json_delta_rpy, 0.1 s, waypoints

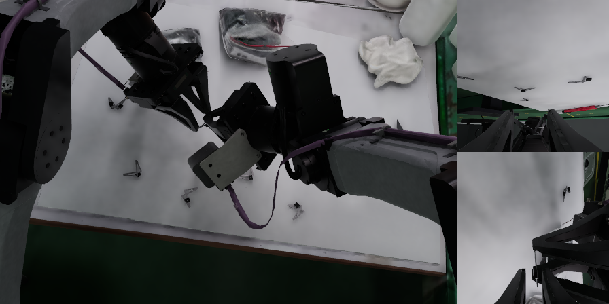R 342 -12 73, 43 63 -65, 37 53 76, 12. L 355 12 67, -37 -52 -77, 82 -57 0, 25. Camera 7 3 720, 41 -5 -91, -2 -100 4

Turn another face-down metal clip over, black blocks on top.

{"right": {"position": {"x": 0.8, "y": 0.4, "z": 0.9}, "rotation": {"roll": -0.1, "pitch": -0.2, "yaw": 0.0}, "grip": 0.00}, "left": {"position": {"x": -0.1, "y": 0.0, "z": 0.0}, "rotation": {"roll": 0.1, "pitch": -0.4, "yaw": -0.2}, "grip": 0.25}}
